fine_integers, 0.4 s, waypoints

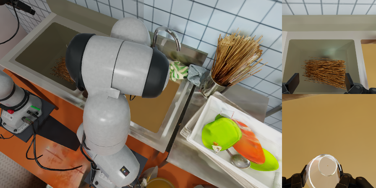R 432 -167 309, -4 -4 -100, -18 -98 4, 60. L 348 360 651, 48 -2 -88, -1 -100 2, 90. Camera -29 -447 1208, 39 21 -90, 47 -88 0
43177,-16652,30887,30887,-2795,-602,5989,34825,36042,65140,30262,-24,7710,8960

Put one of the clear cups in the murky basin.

44963,-5118,17540,31141,-2554,-1335,2004,34826,36041,65145,30261,-24,7712,8960
